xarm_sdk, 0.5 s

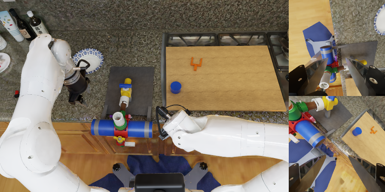R 330 -57 184, 45 5 -89, 61 -75 26, 63. L 431 291 225, 0 -7 -100, 98 -18 1, 53. Camera -12 0 1031, 49 6 -87, 0 -100 -7
right.set_servo_cartesian([330.3, -56.8, 183.9, 163.7, -21.5, 45.5])
right.set_gripper_position(629)
left.set_servo_cartesian([431.3, 290.8, 224.5, 179.4, 3.8, 79.4])
left.set_gripper_position(524)

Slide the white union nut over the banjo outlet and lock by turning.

right.set_servo_cartesian([358.3, -113.5, 206.1, 162.4, -21.7, 41.5])
left.set_servo_cartesian([435.1, 263.8, 220.9, 181.3, 0.2, 69.1])
left.set_gripper_position(523)
